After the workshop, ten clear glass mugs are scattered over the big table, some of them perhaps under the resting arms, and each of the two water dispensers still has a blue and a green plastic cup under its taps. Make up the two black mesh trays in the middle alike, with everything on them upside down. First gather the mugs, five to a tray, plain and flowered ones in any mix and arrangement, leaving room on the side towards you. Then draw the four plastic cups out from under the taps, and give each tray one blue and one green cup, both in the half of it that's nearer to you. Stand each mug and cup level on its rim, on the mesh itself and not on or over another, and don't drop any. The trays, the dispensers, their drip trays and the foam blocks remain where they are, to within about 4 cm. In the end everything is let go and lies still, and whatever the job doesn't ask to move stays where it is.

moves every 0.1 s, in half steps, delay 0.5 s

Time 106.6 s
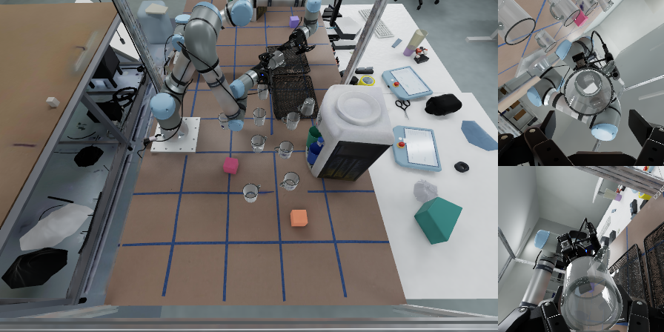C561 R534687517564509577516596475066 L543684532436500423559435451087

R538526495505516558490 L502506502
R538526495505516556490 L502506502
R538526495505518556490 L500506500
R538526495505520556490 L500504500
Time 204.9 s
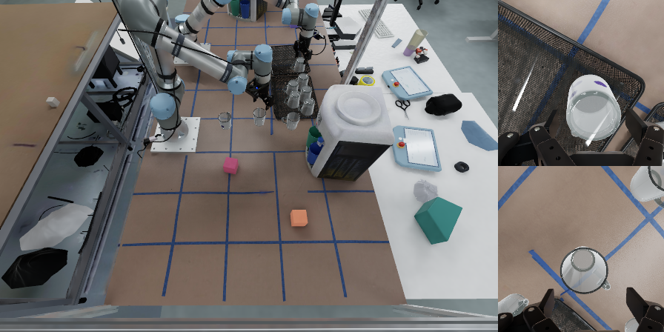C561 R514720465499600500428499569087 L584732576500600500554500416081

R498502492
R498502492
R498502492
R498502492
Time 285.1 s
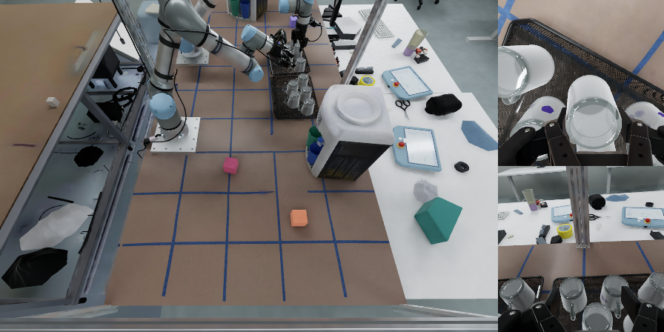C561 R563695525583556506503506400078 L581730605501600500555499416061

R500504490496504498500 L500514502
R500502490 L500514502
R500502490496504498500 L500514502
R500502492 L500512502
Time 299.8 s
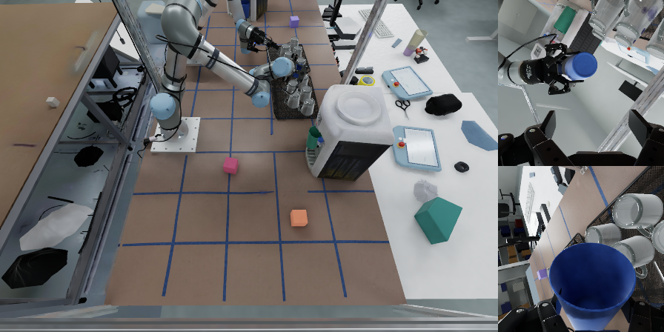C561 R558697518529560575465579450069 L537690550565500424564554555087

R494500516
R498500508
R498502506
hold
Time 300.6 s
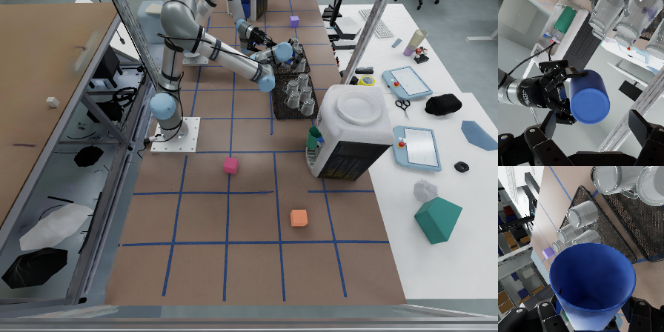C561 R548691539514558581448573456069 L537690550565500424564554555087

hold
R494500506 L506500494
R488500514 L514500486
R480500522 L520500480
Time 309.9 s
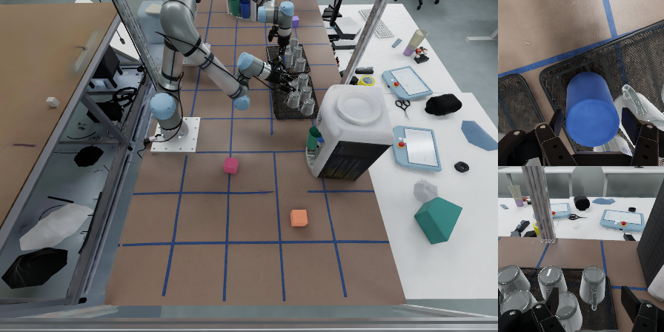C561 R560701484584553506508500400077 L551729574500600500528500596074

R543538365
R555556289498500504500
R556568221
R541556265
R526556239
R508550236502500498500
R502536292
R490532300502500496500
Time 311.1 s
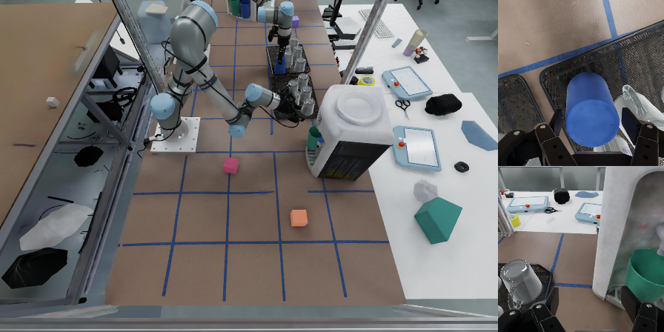C561 R568712439583555506508499400077 L551729574500600500528500596074

R498502484
R500500492
hold
hold
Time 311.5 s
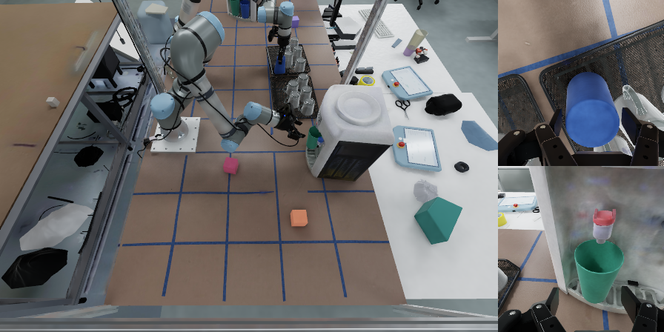C561 R567716419584554506507500400077 L551729574500600500528500596074

hold
hold
hold
R510506502 L500490500
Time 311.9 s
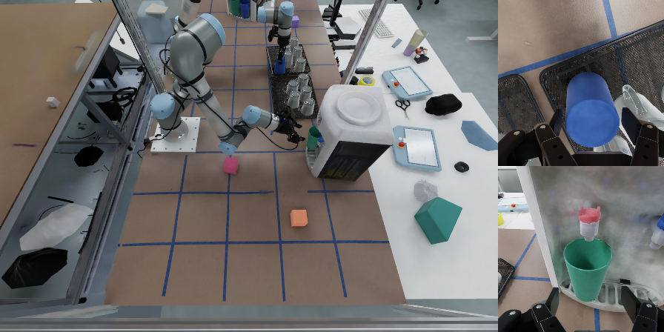C561 R567716415584554506507500400077 L551729574500600500528500596074

R518512504 L500480500
R528518503 L500470500
R534522505 L500462500
R536524503 L500456500
R538524503 L500456500
R538524503 L500454500496502500500
R540526503 L500454502494504500500
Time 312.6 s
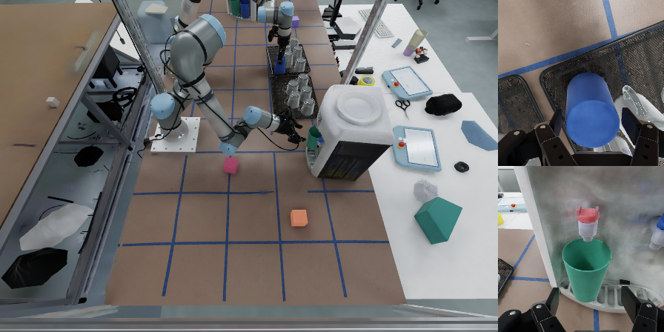C561 R568716415584554506508500400077 L550728574500600500528500596074

R538524505 L500454502494506500500
R540524505 L498454504490510500513
R538524505 L498456506486514500513
R538524503 L496456508480518502513
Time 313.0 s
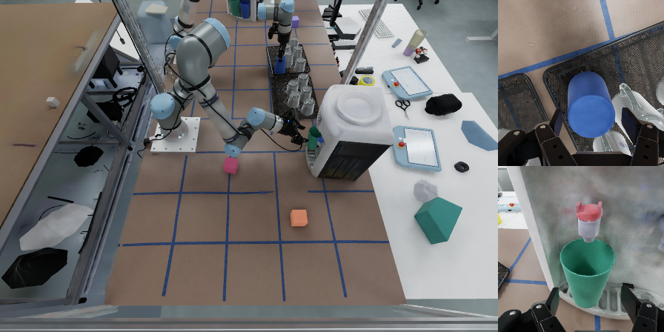C561 R572719415584554506508500400077 L550724574500600500528500596074

R538524503 L494456510476522503513
R536524503 L492458512470528501500
R534522503 L490458514468530501500
R530520503 L490460516464534499500
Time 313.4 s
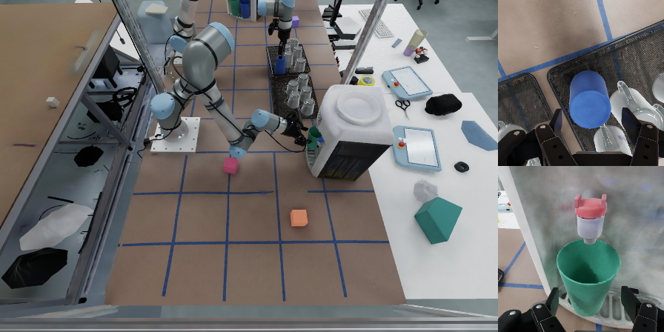C561 R577722416584554506508500400077 L550719574500600498531502595074

R526516503 L486462516462536499500
R518512504500500498460 L488468516464532497500
R512508502500500498460 L490472514468528497500
R508506502500500498460 L490472514466528495500
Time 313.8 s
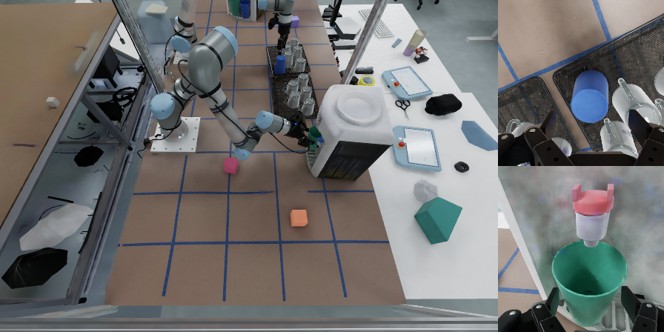C561 R581725416584554506508500400077 L550714575498599488539511591087

R504502502 L488472514464530495500
R502502502500500500460 L488472516460532493500
R502502502500500500460 L486470516458534491500
R492494502500500500460 L486470518456534489500
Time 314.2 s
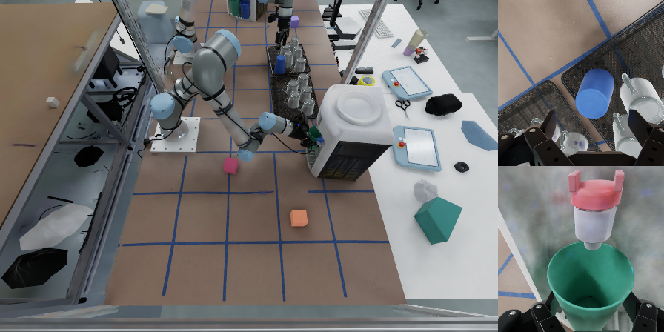C561 R584727416584554506508500400077 L548710577496596474551524582087

R484486502 L486468518456534487500
R474484505 L486468518456534485500
R464482505 L486468518456532483500
R458484503 L488468518456532481500
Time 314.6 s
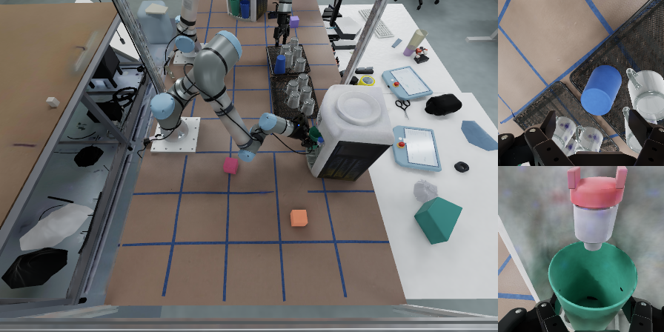C561 R585727416585553506508500400071 L547707579493592461562535571087

R456486503 L488468520454530481500
R454490503 L490470520454530479500
R452492501 L490470520454528479500
R452492501 L490470520453526477500
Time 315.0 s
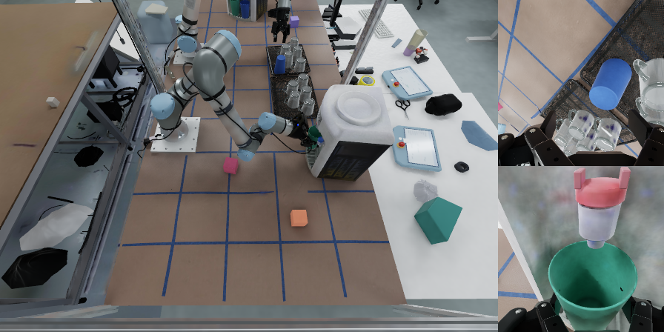C561 R584727417584553506508500400071 L545704581491583446573543554087

R452492501 L488470520453526477500
R452490503 L488470520453524475500
R452488503 L488470520453522473500
R454482503 L488468520451522471500
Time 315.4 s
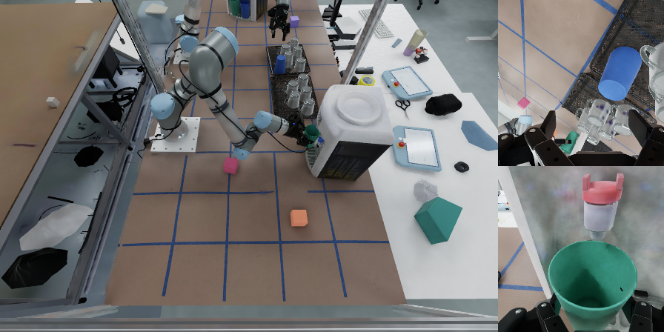C561 R579726418584553506508500400071 L544700583489573432582545535087

R456476503 L488468522449520469500
R458472503 L488466522447520467500
R460468501 L489466524445518467500
R462466501 L489464524443516465500
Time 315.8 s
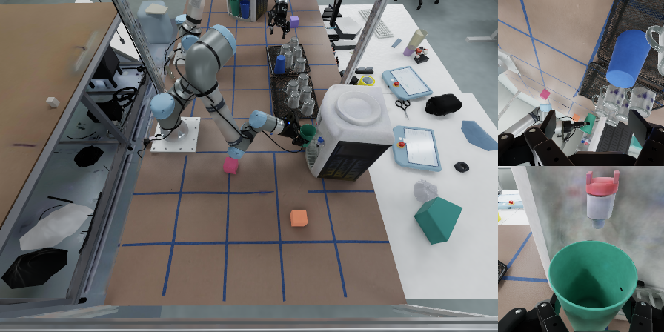C561 R573725418584553506508500400071 L542697585486559421589542517087

R462464501 L489464526443514465500
R464464503 L489464526443510463500
R464464503 L489464526443508463500
R464464503 L489464526443506461500
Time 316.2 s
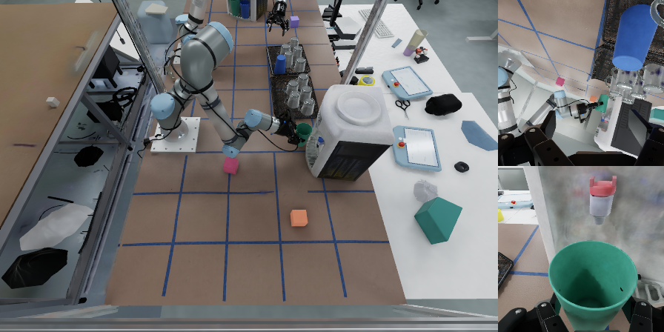C561 R568723419584553506508500400071 L540693588485544411595533500087

R464464503 L489464526443504461500
R472472501 L492472520457502471500
R480480500 L496480514472500481500
R488486500 L498488508484500488500
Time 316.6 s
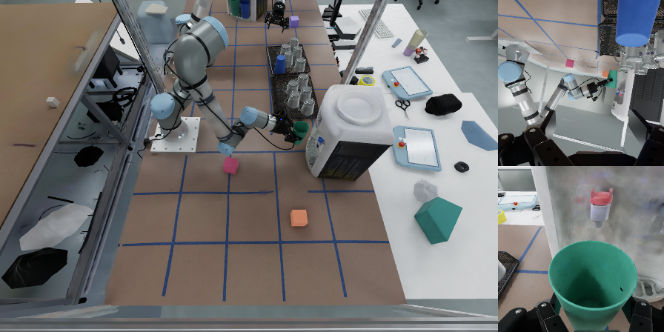C561 R563719419585553506508500400071 L538689591483521404598515486087

R494492498 L500494506492500494500
R496494498 L500496504
R498496498
hold
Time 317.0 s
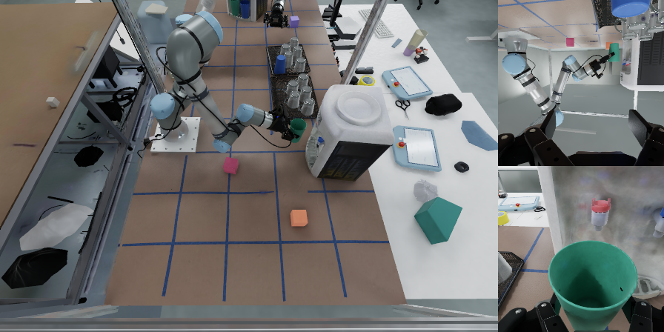C561 R560716419585553506508500400071 L537685593483505402599499483087

hold
hold
hold
hold
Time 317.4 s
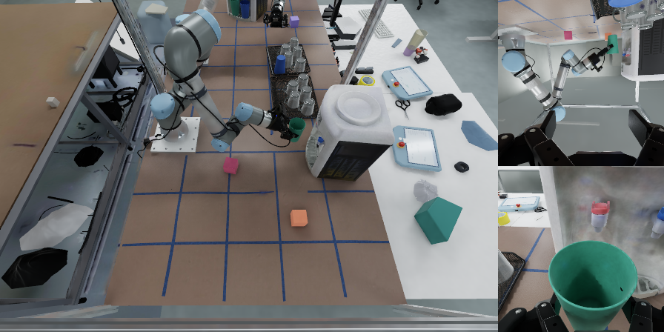C561 R558715419585553506508500400071 L537684594483500401598494483087

R504500504
R510498516502502500490
R523496534506502498490
R535492557510504496490
R550486581514506492490
R562480609518506490490
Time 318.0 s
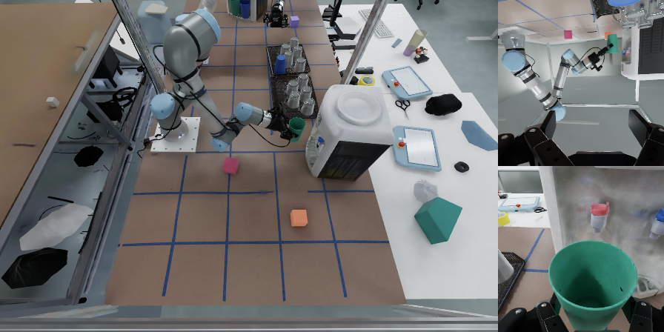C561 R558714419585553506508500400071 L537684594483500401598494483087

R571474637522508486490
R576468666528508481490
R576462694534508479490
R573456722541508475490
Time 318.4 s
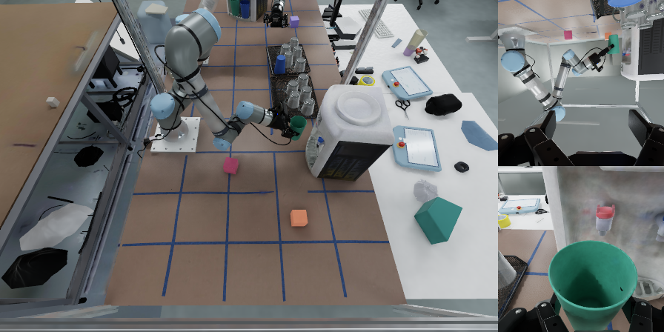C561 R560714422585552507507502400071 L537684594483500401598494483087

R563450749549508473490
R544460697540506479490
R531456715546504479490
R517452734552502477490
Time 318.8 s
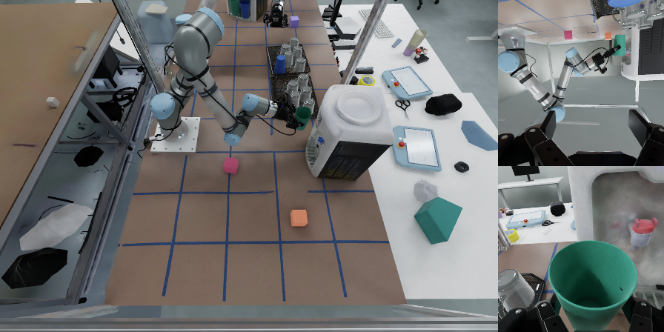C561 R569711437588547508504510401071 L537684594483500401598494483087

R500446766563500475490
R495456716552500479490
R477452735560498479490
R457450745566494481490
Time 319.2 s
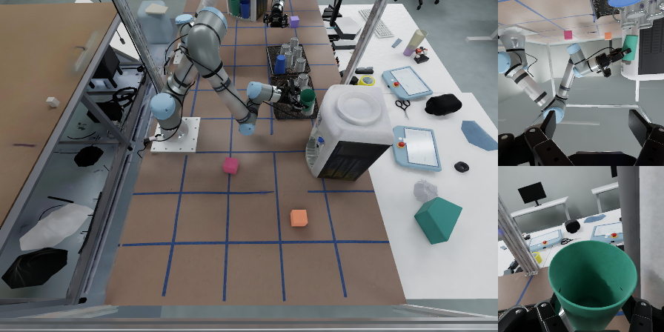C561 R577706464593536512503527404071 L537684594483500401598494483087

R460460697554494485490
R441456715562492485490
R421456726570490484490
R399452744578486486490
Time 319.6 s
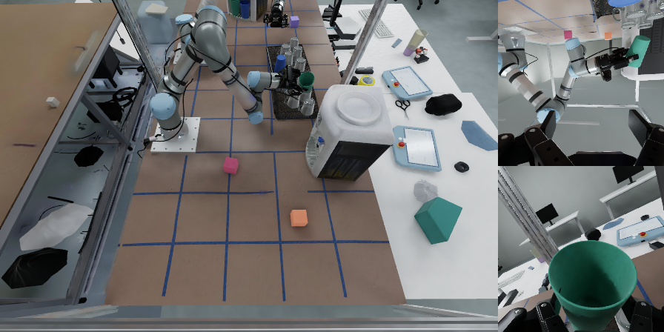C561 R578700492596523518505547412071 L537684594483500401598494483087

R414464694564488489490
R398464692566486491490
R388468684568484493490
R374468685572482494490
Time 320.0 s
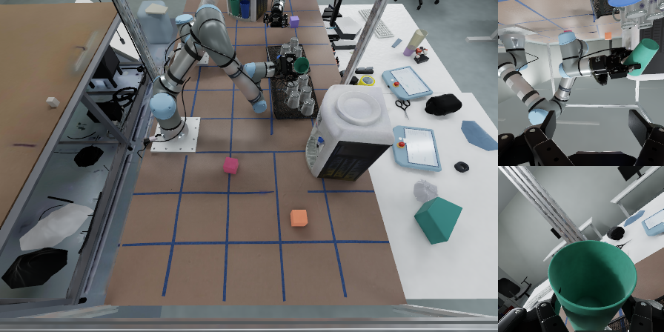C561 R573694518596511525511566426071 L537684594483500401598494483087

R366470677572480496490
R367474659568480499490
R379480635560480499490
R398486606548484501490
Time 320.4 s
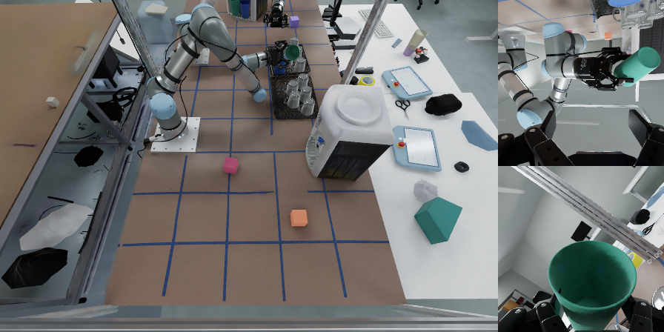C561 R561688546595496531519585451071 L537684594483500401598494483087

R424490576536488501490
R451494547522492502490
R471498527514496500490
R484500514508498500490
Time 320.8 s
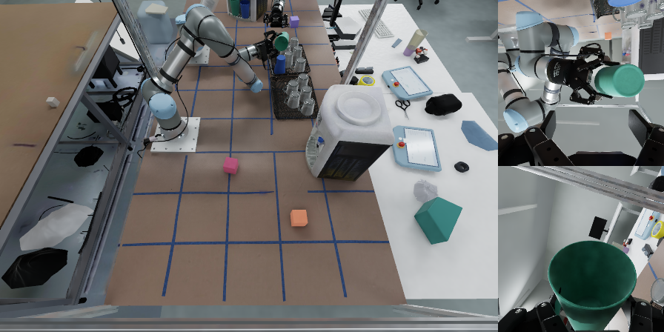C561 R548685564592486536523594476071 L537684594483500401598494483087

R492502508
R496502504
R498502502
hold
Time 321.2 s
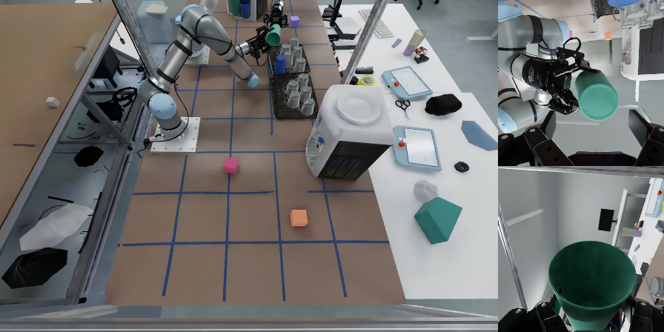C561 R537683575590480538524597494071 L537684594483500401598494483087

hold
hold
hold
hold
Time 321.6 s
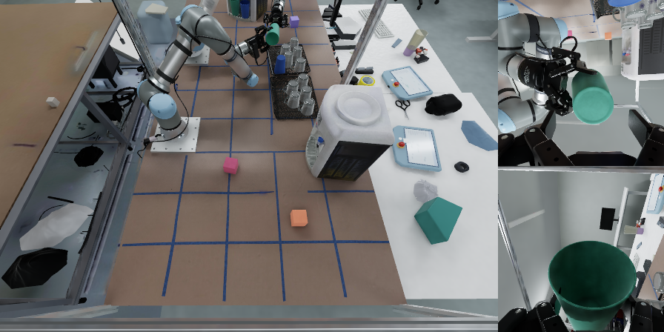C561 R536683576590479538524597496071 L537684594483500401598494483087

R502500512 L500500488
R505500524 L499500476
R507500536 L497500464
R507500536 L497500464
R505500530 L495498468
R505500524 L495498474
R502500514 L498498482
R502500510 L498498490
R500500504 L498498494500500500460
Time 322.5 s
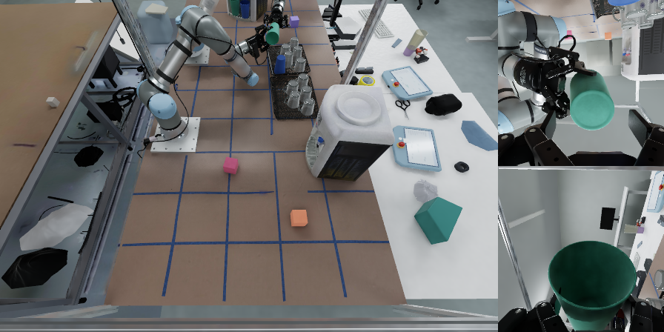C561 R537684578590479538524597496071 L537684592483500401598494483087

L498500498500500500460
L498500498500500500460
hold
L500500500500500500460
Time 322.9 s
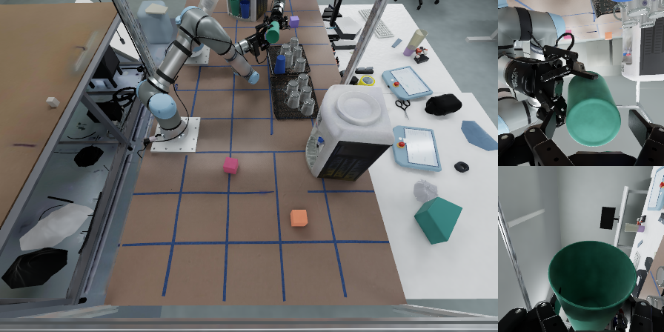C561 R537683581590479538524597496071 L537684589483500401598494483087

L500500500500500500460
R500500502498498500517 L500500500500500500460
R498500500498498500517 L500500500500500500460
R494502490498498500517
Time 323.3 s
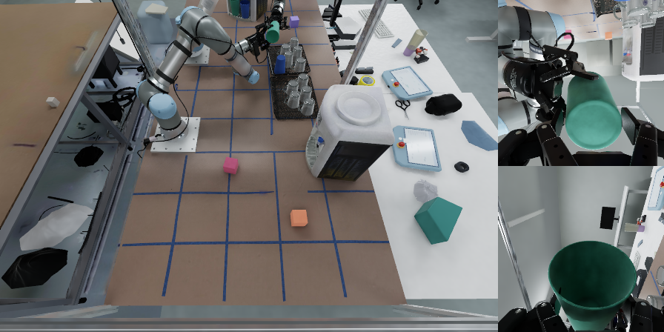C561 R537683582590479538524597496071 L537684588483500401598494483066

R490502480500500500517
R485502468500500500516 L502498512
R485498458 L505498524
R483498454 L507500536
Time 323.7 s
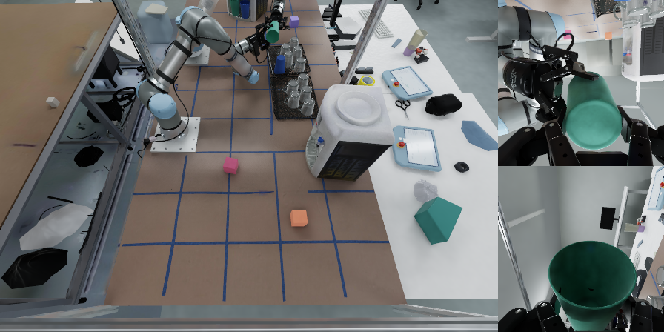C561 R537683582590479538524597496071 L537684588483500401598494483061

R483498452 L509500544
R483496452 L509506548506500500490
R483496452 L509510550512500500490
R485494452 L509512550518500498490
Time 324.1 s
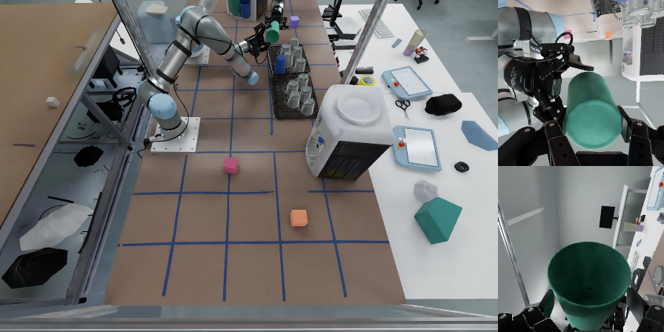C561 R536684580590480539524597495087 L536684588483500401598494483061

R487490452 L511518548530500495490
R489486452 L511518546540500493490
R491482454 L511524546548500491490
R491480456 L511526546554498491490
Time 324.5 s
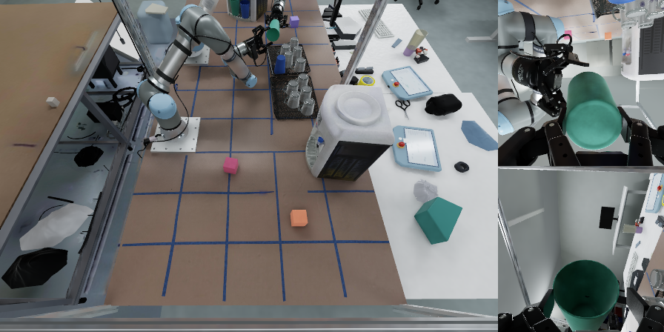C561 R534685575590480539524597495087 L537684593483501401598494483061

R493480460 L511528546556498491490
R493480464 L511528546558498491490
R495484472 L511528546558498491490
R497486476 L511528548560498491490
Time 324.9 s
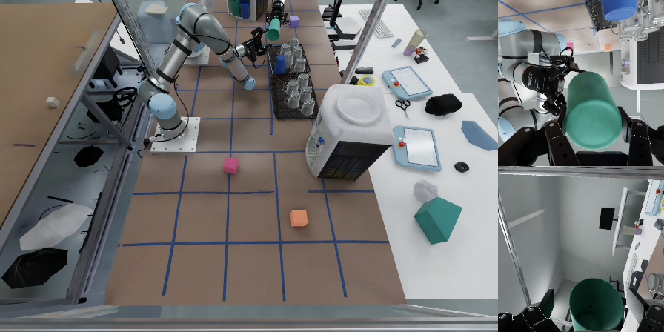C561 R532684570590480539524597495087 L538686598483512402598495482061

R500488484 L511528548560498489490
R500492488 L513528546560500489490
R500494492 L513528546560500489490
R500494494 L513528546560500489490
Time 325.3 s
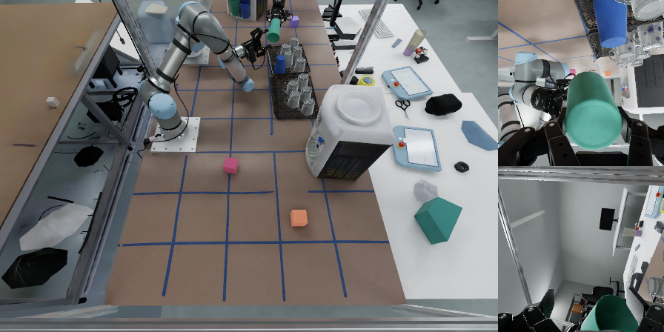C561 R531682565590480539524597495087 L539689603484534407598495481061

R500494496 L513528546560500491490
R502494496 L513528548560498491490
R502496498 L513528548560498491490
L511526548560498489490
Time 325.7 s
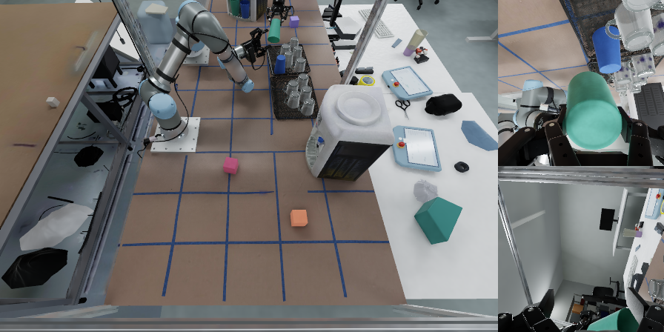C561 R531681563590480539524597495087 L540692609486556419598496480061

L511526548558498489490
L511526546558500489490
L511528546556500491490
L513530544556500491490
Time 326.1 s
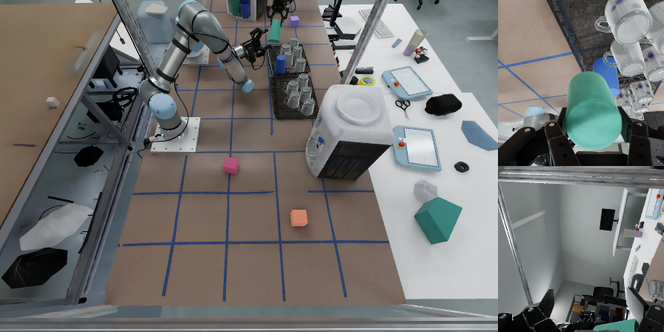C561 R531681563590479539524597495087 L542696614489575435598497479061

L511530544554500491490
L511532542552500491490
L511534540548498491490
L511536536546498491490
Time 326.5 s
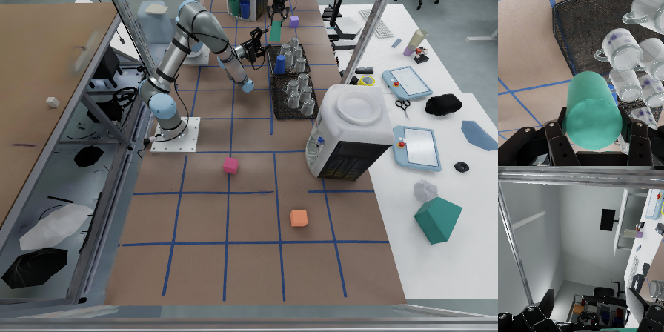C561 R531681563590479538524597496087 L543699620493589455598498479061

L509536534542498491490
L507540526532500493490
L504544520524500495490
L504546514516500498490
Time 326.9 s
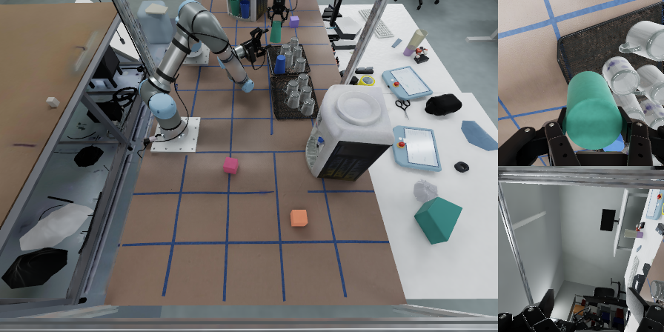C561 R531680563590479538524597496087 L544703625496597477598499478061

L502550510510500500490
L502552506508500500490
L502552504
L502552502
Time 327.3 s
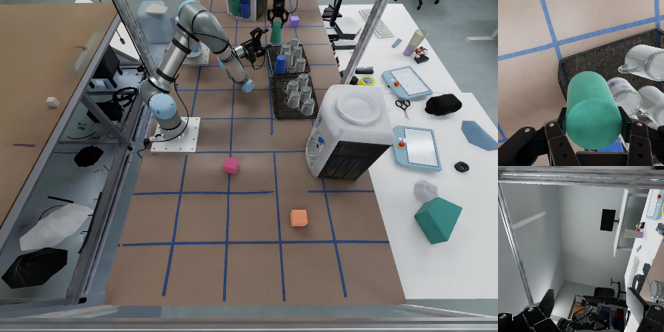C561 R531680563590479538524597496087 L545707629499600494598499478061

L500554502
L500554502
L500554502
L500554502
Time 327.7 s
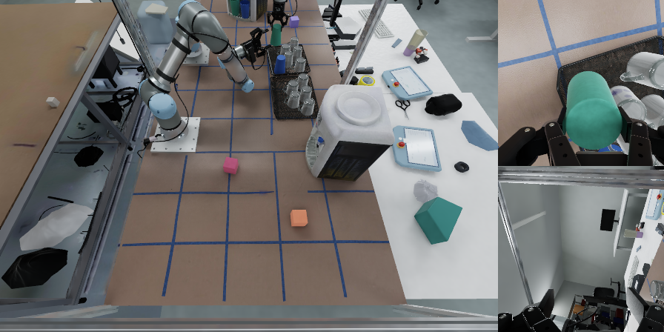C561 R531681563590479538524597496087 L545712630500600499598499478061

L500550502
L500544502
L500536500
L500528500500500500514
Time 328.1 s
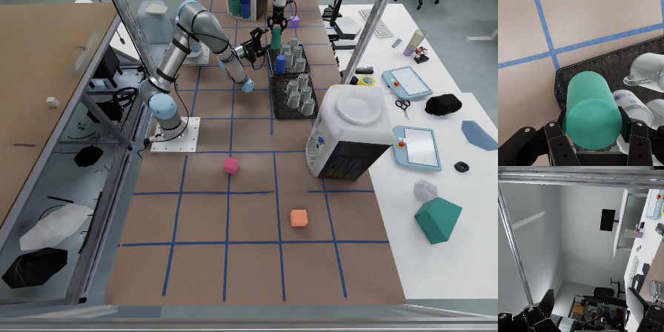C561 R531681563590479538524597496087 L546718630500600500598500478061

L500522500500500500513
L500516500500500500513
L500512500500500500513
L500498502500500500510
